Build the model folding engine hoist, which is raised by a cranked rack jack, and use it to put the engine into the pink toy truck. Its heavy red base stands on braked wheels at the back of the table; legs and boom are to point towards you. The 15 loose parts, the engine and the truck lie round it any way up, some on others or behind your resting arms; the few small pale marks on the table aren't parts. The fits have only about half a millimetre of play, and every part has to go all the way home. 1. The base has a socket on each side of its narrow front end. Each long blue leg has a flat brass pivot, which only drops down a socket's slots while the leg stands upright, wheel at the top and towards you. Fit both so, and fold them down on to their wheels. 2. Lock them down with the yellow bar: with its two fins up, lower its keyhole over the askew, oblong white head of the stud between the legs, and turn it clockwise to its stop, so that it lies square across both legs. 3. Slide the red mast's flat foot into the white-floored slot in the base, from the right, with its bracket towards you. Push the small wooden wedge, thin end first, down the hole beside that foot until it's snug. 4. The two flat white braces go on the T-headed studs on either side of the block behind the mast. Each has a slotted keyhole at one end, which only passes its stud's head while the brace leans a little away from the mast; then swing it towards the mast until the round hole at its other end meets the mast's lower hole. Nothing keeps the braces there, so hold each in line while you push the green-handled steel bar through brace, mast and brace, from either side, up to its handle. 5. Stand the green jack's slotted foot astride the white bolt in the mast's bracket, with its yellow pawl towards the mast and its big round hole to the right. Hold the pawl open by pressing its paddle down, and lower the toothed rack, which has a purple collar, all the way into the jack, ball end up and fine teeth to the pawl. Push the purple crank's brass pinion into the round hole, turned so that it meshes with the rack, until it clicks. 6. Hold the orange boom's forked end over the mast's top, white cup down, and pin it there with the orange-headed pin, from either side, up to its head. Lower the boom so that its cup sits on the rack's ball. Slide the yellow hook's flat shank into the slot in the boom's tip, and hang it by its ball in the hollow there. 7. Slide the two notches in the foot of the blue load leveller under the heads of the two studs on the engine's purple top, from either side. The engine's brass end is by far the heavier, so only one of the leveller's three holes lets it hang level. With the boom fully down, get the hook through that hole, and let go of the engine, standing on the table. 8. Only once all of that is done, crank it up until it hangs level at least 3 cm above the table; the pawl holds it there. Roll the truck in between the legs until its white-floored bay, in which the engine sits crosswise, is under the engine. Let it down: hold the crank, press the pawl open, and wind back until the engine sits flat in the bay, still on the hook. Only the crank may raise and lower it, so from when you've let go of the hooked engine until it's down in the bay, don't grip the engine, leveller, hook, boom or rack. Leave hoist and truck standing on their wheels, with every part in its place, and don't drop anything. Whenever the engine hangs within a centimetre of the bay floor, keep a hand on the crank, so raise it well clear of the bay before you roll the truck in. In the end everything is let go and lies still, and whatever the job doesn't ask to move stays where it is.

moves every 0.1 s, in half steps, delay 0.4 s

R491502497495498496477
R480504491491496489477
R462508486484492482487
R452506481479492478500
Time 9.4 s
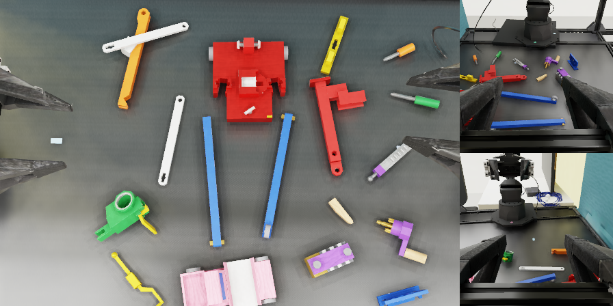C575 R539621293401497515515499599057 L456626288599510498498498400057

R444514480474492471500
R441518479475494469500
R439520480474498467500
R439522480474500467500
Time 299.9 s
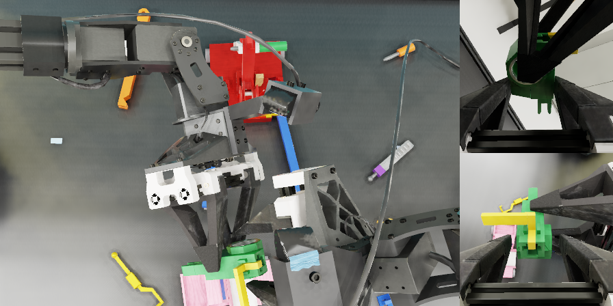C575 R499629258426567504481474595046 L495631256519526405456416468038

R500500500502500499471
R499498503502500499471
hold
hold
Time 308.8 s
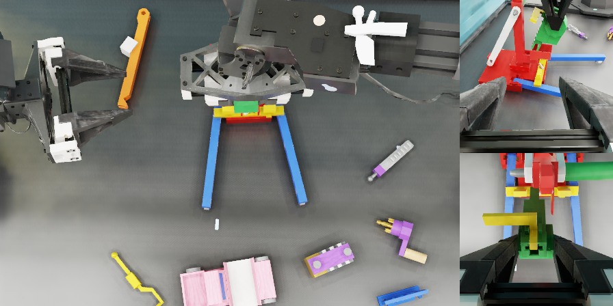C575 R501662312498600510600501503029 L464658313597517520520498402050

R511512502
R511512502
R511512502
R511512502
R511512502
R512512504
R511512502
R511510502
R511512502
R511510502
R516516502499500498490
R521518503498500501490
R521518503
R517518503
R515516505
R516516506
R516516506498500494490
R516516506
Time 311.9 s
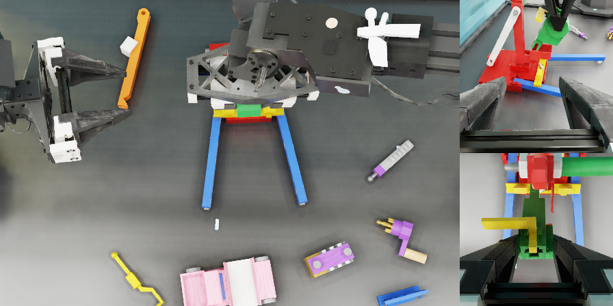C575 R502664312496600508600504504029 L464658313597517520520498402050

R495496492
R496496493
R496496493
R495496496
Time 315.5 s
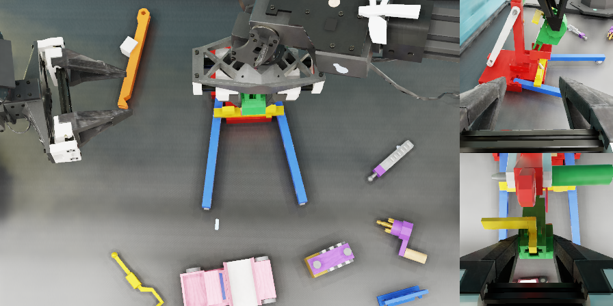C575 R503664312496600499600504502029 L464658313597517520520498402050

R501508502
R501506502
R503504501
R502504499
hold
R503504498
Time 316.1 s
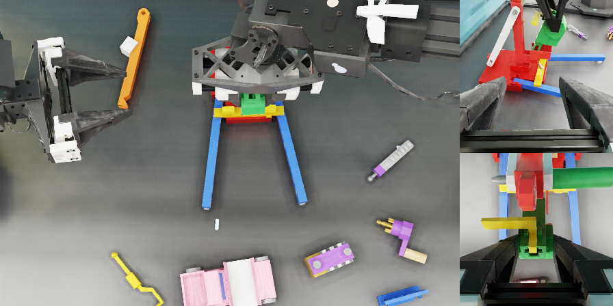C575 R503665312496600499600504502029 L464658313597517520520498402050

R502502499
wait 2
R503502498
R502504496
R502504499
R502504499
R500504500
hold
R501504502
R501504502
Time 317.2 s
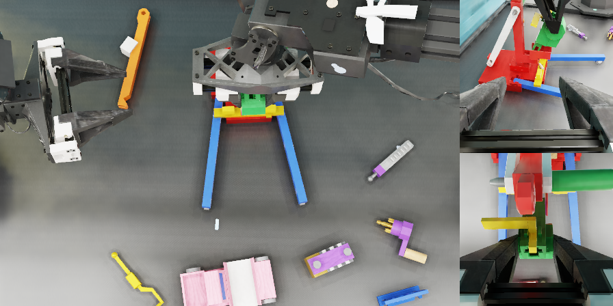C575 R503665312496600499600504502029 L464658313597517520520498402050

R501504502
R501504502
R501506502
R501506504
R501504502
hold
R500502500
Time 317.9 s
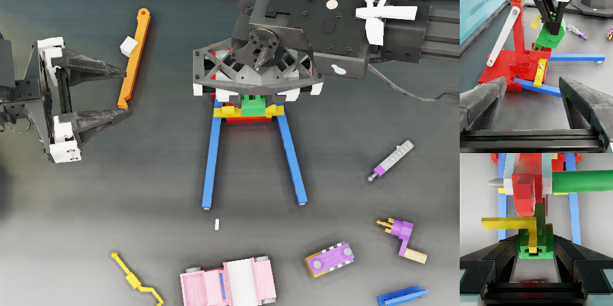C575 R503666312496600499600504502029 L464658313597517520520498402050

R500502500
R500504500
hold
R499504503
R498502504
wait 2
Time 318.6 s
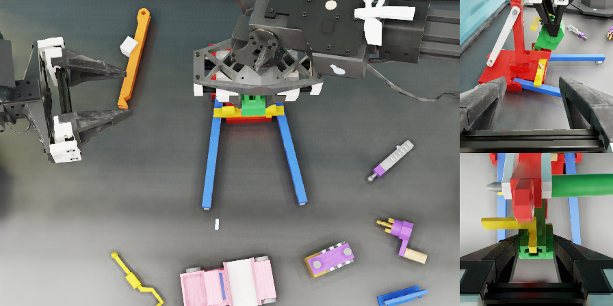C575 R503667313496600499600504502029 L464658313597517520520498402050

hold
R499496503
R497498502
R498496501
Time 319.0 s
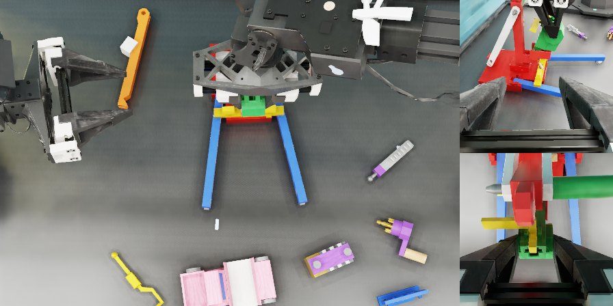C575 R503667313496600499600504502029 L464658313597517520520498402050

R497496502
hold
R498496501
R500498500
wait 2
R499502503499500503490
R502508506
R502516506
R502520503
R503520501
R504522502
R504524507
R505522504
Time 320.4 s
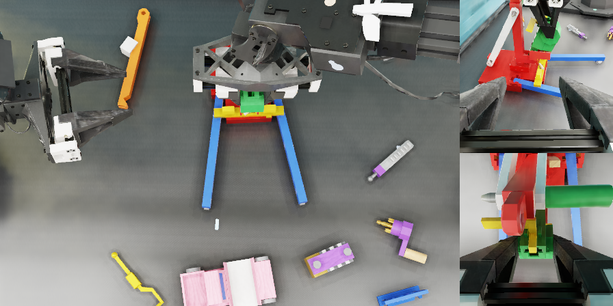C575 R503668314495600499600505502029 L464658313597517520520498402050

R502518503
R504512502
R504512502
R505512504
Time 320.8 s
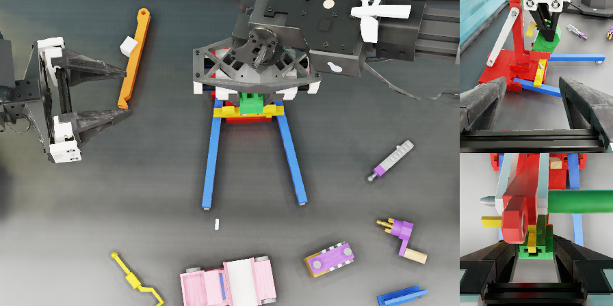C575 R503669314494600499600506502029 L464658313597517520520498402050

R504510502
R504510499
R504508499
R504504499
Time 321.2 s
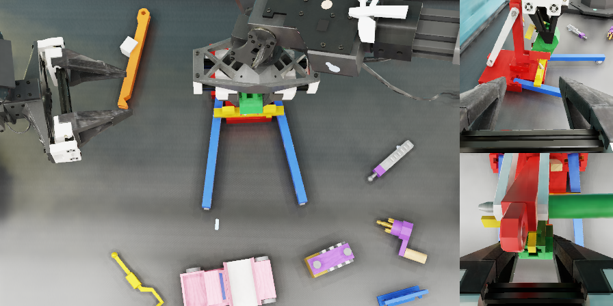C575 R503670315495600499600505502029 L464658313597517520520498402050

hold
hold
hold
hold
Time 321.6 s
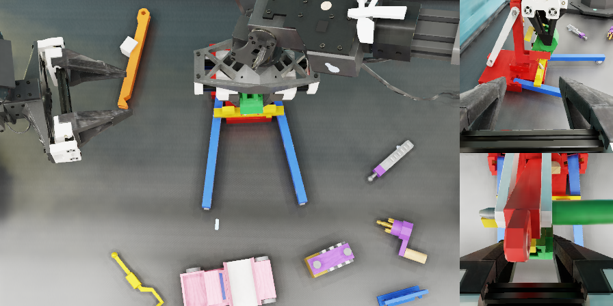C575 R503671315495600499600505502029 L464658313597517520520498402050

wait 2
R502500499502498503514
R499502496505498504509
R499498496505498504508
R495494496
R492488495
R492486495
R491486494
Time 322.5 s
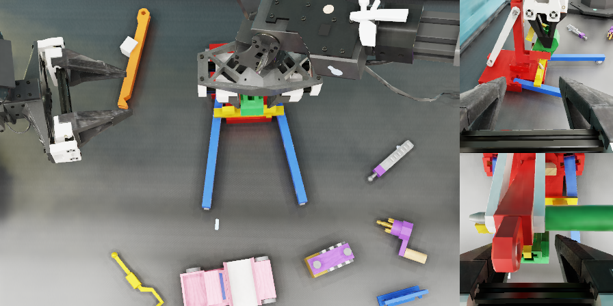C575 R504673315495600500600505503038 L464658313597517520520498402050

R491484497
R492488495
R491490494
R494494494
R495496496
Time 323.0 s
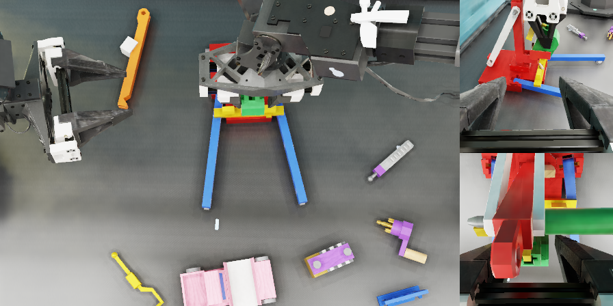C575 R504673315495600501600505503038 L464658313597517520520498402050

R496498498
hold
hold
hold
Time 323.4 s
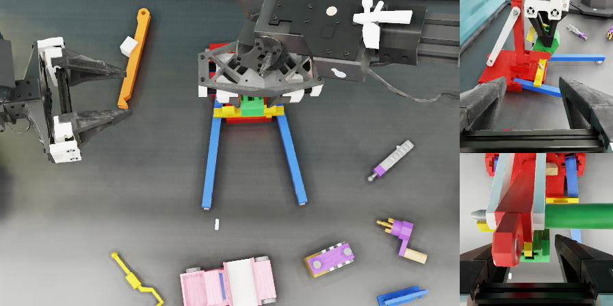C575 R504672315493600501600506503038 L464658313597517520520498402050

hold
hold
hold
R497498502
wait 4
R502482503
R502462503
R503454501
R506454501500496500500
R511468498502492499500
R513480494501490497500
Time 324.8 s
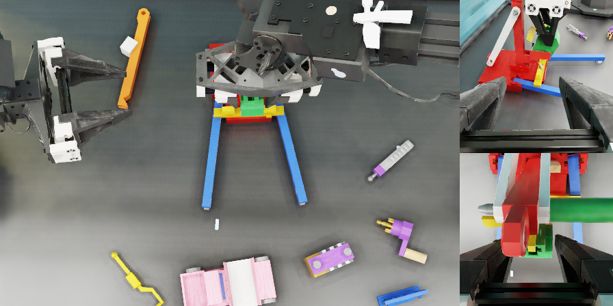C575 R503670315493600501600507503038 L464658313597517520520498402050

R511490495502488499500
R512496492502486499500
R515500490502484496500
R518506488501482494500
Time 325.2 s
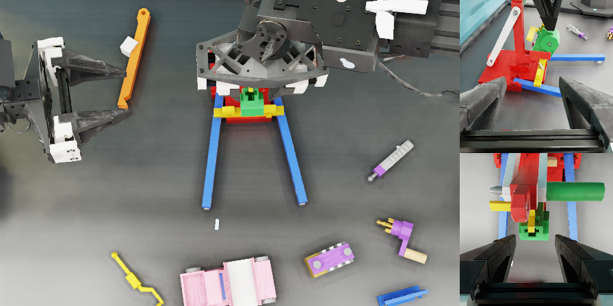C575 R504664314494600501600506505038 L464658313597517520520498402050

R525512484503478493500
R530514480502474492500
R536518479502466492500
R541520475503460491500
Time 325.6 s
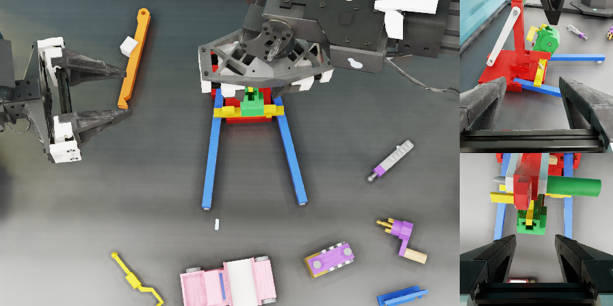C575 R505662314493600501599507513038 L464658313597517520520498402050

R546524475502456489500
R547524474502456489500
R549530473502456489500
R548530475502454489500
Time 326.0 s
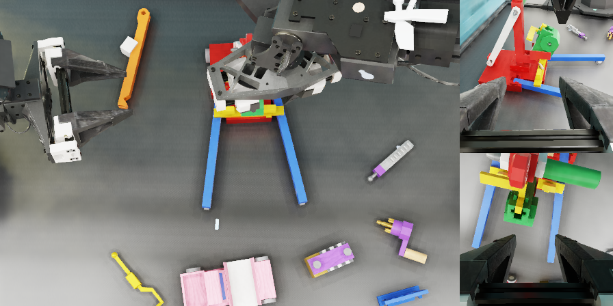C575 R509663311496600502595503530038 L464658313597517520520498402050

R547530477501454487500
R547528477501456487500
R546528479500456488500
R543528479501454490500
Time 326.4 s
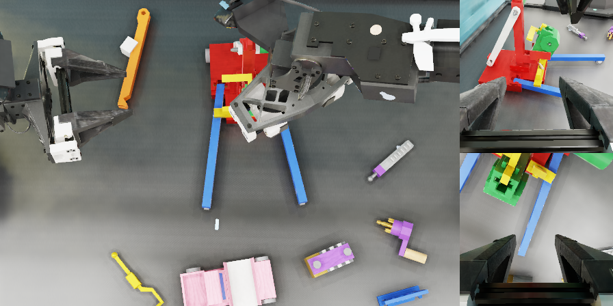C575 R516666307500600503584498554038 L464658313597517520520498402050

R545530480500456488500
R545530480500456488500
R544528483500456488500
R544528483500454488500
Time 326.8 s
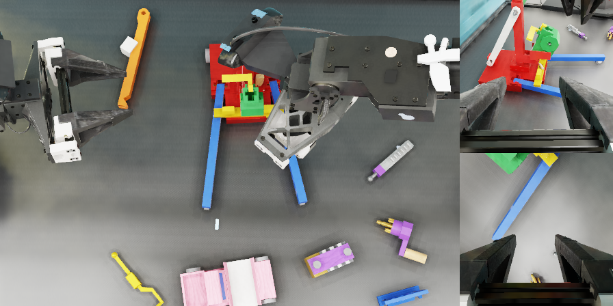C575 R522669303504600505565494575038 L464658313597517520520498402050

R544528483498454487500
R542528484498456487500
R542528484498456487500
R542528487498456487500
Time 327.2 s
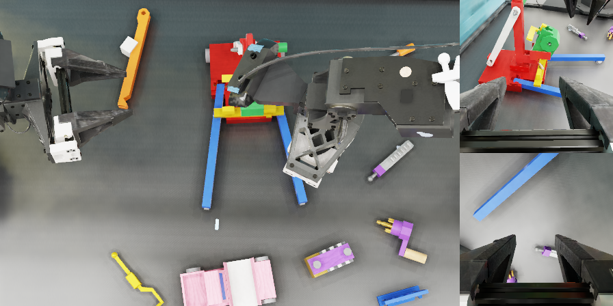C575 R528672301507600507542491590038 L464658313597517520520498402050

R540528488498456487500
R542526487498456487500
R542528487497456485500
R540528488497456485500
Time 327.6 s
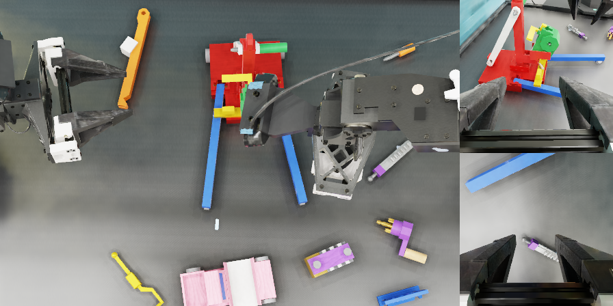C575 R533675298510599509516490598038 L464658313597517520520498402050

R541526490497456485500
R539526491496456486500
R541526490496456486500
R539526491496460486500
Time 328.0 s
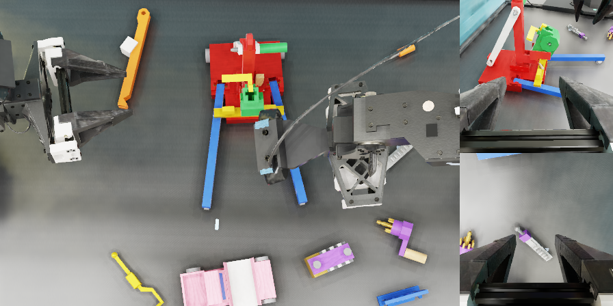C575 R538678296512599511488490599038 L464658313597517520520498402050

R533522493498470487500
R529520493498476487500
R527520494497476488500
R530522495497474488500
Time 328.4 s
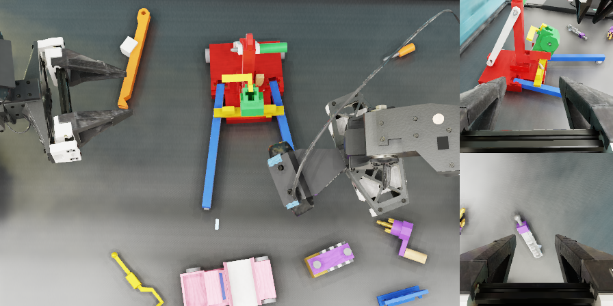C575 R542680295514598513461493592038 L464658313597517520520498402050

R528518496498482489500
R526518495498482489500
R526516495498480489500
R527516497499484491500
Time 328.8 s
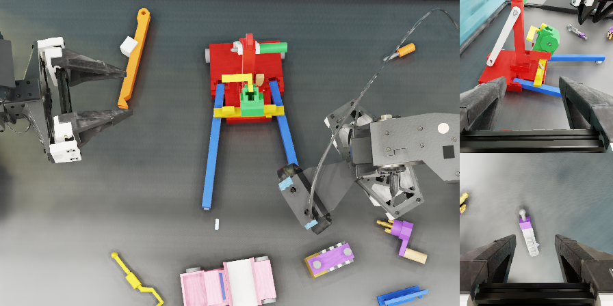C575 R544682294515598515447496585038 L464658313597517520520498402050

R522514497499492491500
R518514498500496493500
R516514499500498493500
R518514498500498493500
